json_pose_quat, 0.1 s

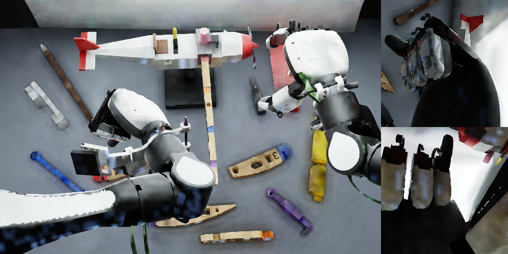R 589 -94 107, 33 75 -57, -92 14 -36, 88, tips 35 129 70, 36 16 81, 25 72 4, 40 72 -9, 54 69 -26. L 451 188 63, -2 16 -99, 98 21 2, 21, tips 31 -92 68, 31 -47 68, 17 -69 6, 31 -69 -8, 46 -70 -20. Camera 169 52 745, 44 0 -90, 0 -100 0
{"right": {"position": [0.589, -0.094, 0.107], "rotation": [0.435, -0.637, 0.617, 0.159], "gripper": 0.088, "thumb": [0.035, 0.129, 0.070], "index": [0.036, 0.016, 0.081], "middle": [0.025, 0.072, 0.004], "ring": [0.040, 0.072, -0.009], "little": [0.054, 0.069, -0.026]}, "left": {"position": [0.451, 0.188, 0.063], "rotation": [0.058, -0.624, -0.777, -0.058], "gripper": 0.021, "thumb": [0.031, -0.092, 0.068], "index": [0.031, -0.047, 0.068], "middle": [0.017, -0.069, 0.006], "ring": [0.031, -0.069, -0.008], "little": [0.046, -0.070, -0.020]}}

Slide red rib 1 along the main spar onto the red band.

{"right": {"gripper": 0.093}, "left": {"position": [0.441, 0.190, 0.053], "rotation": [0.093, -0.579, -0.807, -0.067], "gripper": 0.027, "index": [0.031, -0.048, 0.068]}}
